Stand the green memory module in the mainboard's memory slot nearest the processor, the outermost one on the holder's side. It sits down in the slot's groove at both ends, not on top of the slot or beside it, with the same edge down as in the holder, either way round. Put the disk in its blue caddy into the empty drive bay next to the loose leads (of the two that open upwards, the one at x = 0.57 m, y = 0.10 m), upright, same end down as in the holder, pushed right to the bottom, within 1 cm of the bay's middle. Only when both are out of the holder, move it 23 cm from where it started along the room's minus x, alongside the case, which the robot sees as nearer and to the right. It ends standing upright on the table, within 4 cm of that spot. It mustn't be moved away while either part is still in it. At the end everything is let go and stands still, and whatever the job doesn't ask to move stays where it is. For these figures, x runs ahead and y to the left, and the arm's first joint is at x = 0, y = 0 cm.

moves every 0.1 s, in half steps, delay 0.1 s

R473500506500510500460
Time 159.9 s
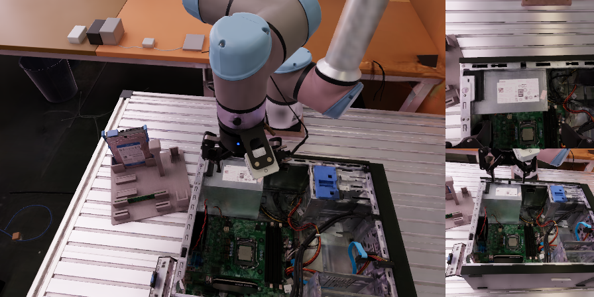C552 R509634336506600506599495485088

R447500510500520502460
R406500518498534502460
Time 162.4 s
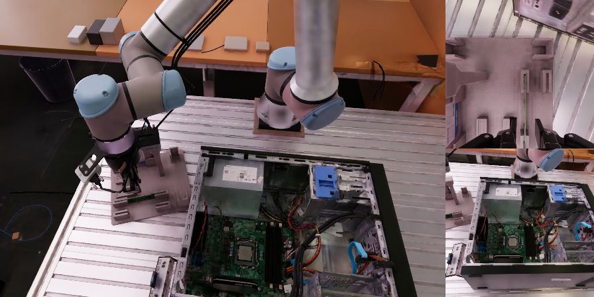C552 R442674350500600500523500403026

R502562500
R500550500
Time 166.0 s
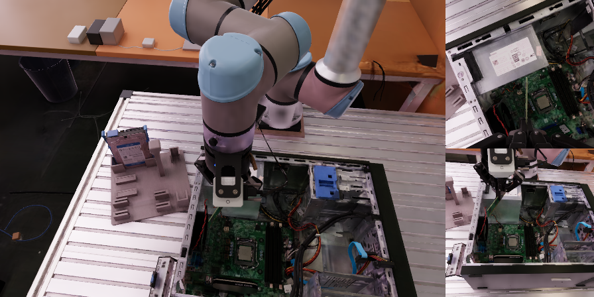C552 R507636320500600500589500454003

R608576452500458500497
R591600460502456500497
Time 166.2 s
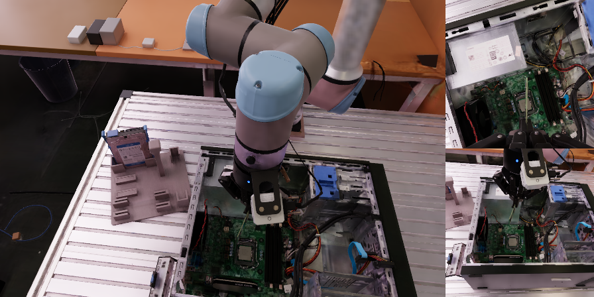C552 R515639316500600499593500464003

R557628477502460500497
R534636487502462500497
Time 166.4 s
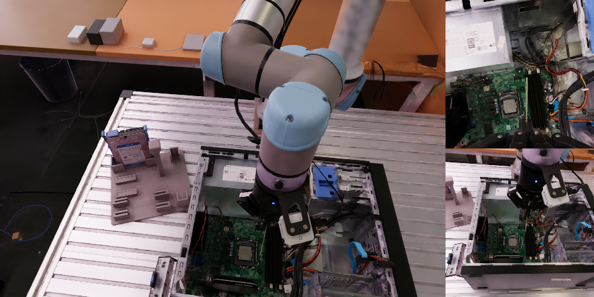C552 R524651312500600500598500480003

R514628498500478500497
R506610499500490500497
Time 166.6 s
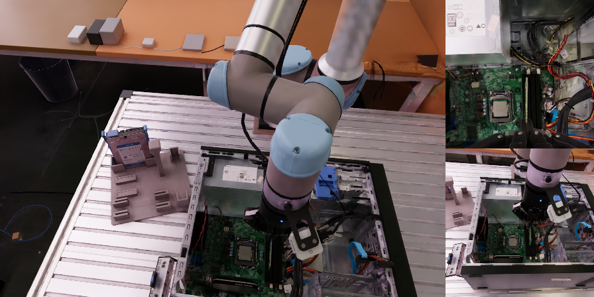C552 R525664312500600500599500489003

R503582504
R500566502
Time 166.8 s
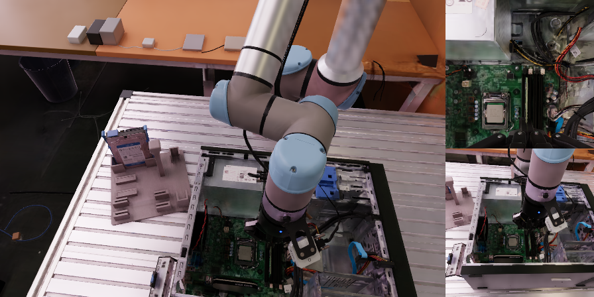C552 R526672312500600499599500490003

R500534502
R500516502
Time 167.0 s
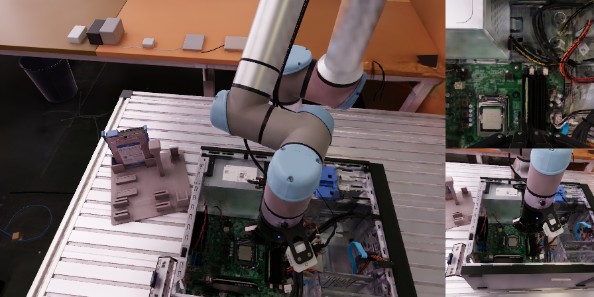C552 R526675312500600499599500490003

hold
hold
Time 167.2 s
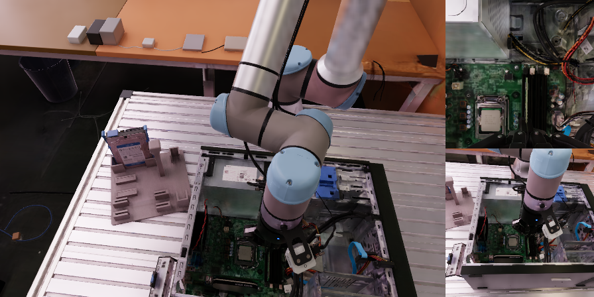C552 R526676312500600500599500490003

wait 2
R500504502
R499506504
R499510504
R498512502
